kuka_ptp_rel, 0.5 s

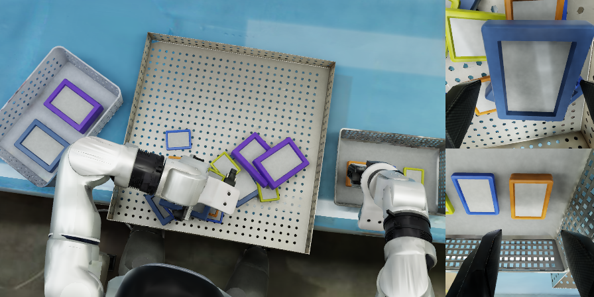R joints -95 -70 114 23 -68 -43 -4, 331 -270 66, 33 4 -94, -15 99 -1, 50. L joints -90 32 -85 -15 -60 79 -27, 203 48 48, -9 6 -99, -99 10 10, 84. Camera 135 -35 966, 19 5 -98, 25 -97 0

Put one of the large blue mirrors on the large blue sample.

R: GRIP(50.6)
L: PTP_REL {A1 -2.33, A2 0.02, A3 -3.28, A4 1.06, A5 -3.95, A6 -3.15, A7 2.38}
L: GRIP(81.2)
